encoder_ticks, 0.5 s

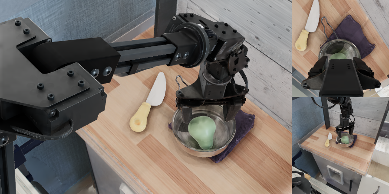R joints 2 16 15 4 59 -55, 328 18 68, 0 1 -100, 81 -59 -1, 52. Camera 38 -185 609, 36 43 -83, 76 -64 0
2073,2227,2220,2096,2715,1424,52

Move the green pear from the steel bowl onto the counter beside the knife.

2071,2247,2245,2104,2679,1386,52
